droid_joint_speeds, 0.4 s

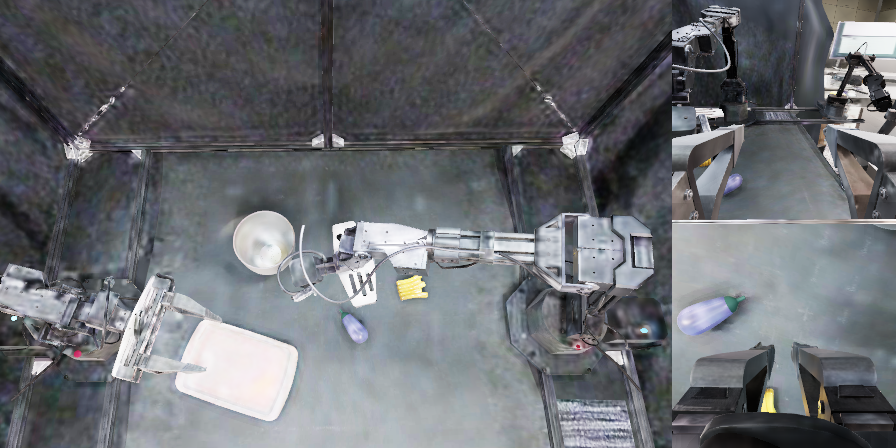R joints -10 15 3 -1 67 -23, 83 -43 104, 2 7 -100, 97 22 4, 11. L joints -12 -54 73 -1 -20 -3, -65 183 283, -23 -97 2, -97 23 10, 65. Camera -153 2 996, 36 -2 -93, -1 -100 1

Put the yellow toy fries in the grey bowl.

[-0.04, -0.32, 0.39, 0.01, 0.02, -0.07, 0.00, 0.00, 0.00, 0.00, 0.00, 0.00, 0.00, 0.00]
